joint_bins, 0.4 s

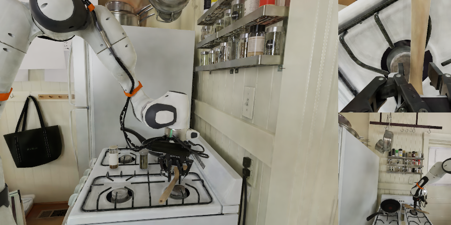R joints -11 24 -2 -123 2 147 -45, 561 -126 39, 0 0 -100, -51 86 0, 40. Camera 76 -650 438, 64 75 -18, 77 -64 3

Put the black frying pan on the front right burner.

133 107 125 124 120 116 135 116
